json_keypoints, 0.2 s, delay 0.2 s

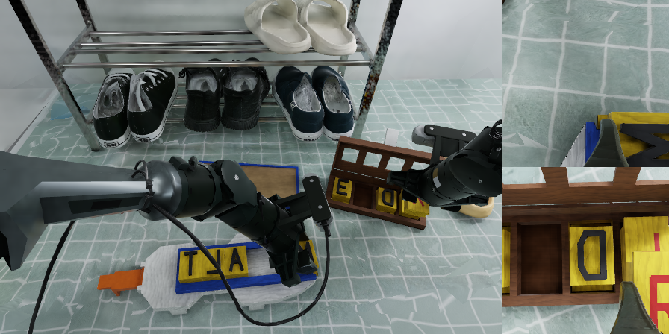R 349 -272 85, 44 -17 -88, -34 -94 1, 36. L 249 -54 67, 5 -58 -81, -100 -10 0, 48. Camera 2 35 527, 69 0 -72, -1 -100 0
{"right": {"points": [296.2, -252.1, 190.3, 358.7, -245.6, 84.3, 339.9, -298.3, 84.8]}, "left": {"points": [242.6, 16.0, 164.1, 215.1, -56.9, 66.7, 282.7, -50.4, 66.4]}}

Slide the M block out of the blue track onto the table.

{"right": {"points": [288.6, -259.0, 197.3, 353.9, -252.5, 93.2, 336.4, -304.6, 93.5]}, "left": {"points": [244.7, -11.5, 166.8, 220.3, -84.4, 69.0, 285.6, -77.9, 69.9]}}
